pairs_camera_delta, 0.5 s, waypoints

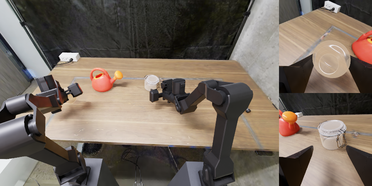R 105 -23 784, -48 -34 81, 88 -22 43, 73. L -392 9 705, -26 -14 95, 87 -46 17, 62. Camera 612, 0 -69 -72

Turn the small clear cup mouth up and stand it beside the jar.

R: position x=-8 y=+4 z=-78 rotation rx=-10.6 ry=-19.1 rz=+27.0 grip=+1 | L: position x=+164 y=-21 z=-31 rotation rx=+17.8 ry=+26.1 rz=-12.0 grip=-3
